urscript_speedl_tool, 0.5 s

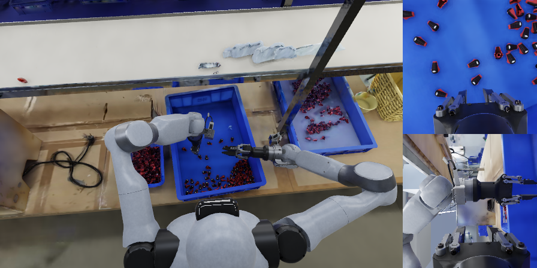R 88 1004 444, -100 1 7, 0 100 -1, 41. L -39 1191 523, 3 100 -1, -22 0 -98, 31. Camera 1252, -1 88 47, 100 2 0

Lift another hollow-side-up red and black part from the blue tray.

speedl(in_tool([0.000, 0.000, 0.000, 0.00, 0.00, 0.00]), a=5) # right
rq_move(136) # right
speedl(in_tool([-0.114, -0.020, -0.019, -0.11, -0.56, 0.66]), a=5) # left
rq_move(167) # left
